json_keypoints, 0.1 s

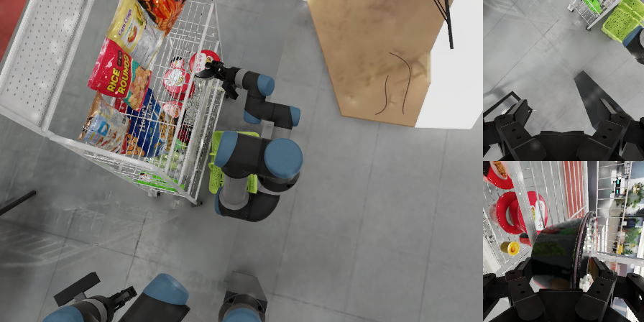R 359 -640 -195, 86 -23 -46, 44 -12 89, 68. L 330 246 296, 0 0 -100, -68 -74 0, 85. Camera 61 18 1297, 5 -20 -98, -97 -25 0
{"right": {"points": [256.2, -612.0, -140.0, 339.7, -634.5, -234.1, 378.7, -644.8, -155.9]}, "left": {"points": [330.4, 246.0, 416.0, 294.6, 207.1, 296.1, 365.7, 284.4, 295.8]}}

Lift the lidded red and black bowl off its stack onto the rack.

{"right": {"points": [264.8, -613.6, -143.0, 350.5, -636.4, -232.6, 385.0, -645.7, -163.7]}, "left": {"points": [330.3, 246.0, 415.9, 294.6, 207.1, 296.1, 365.7, 284.4, 295.8]}}
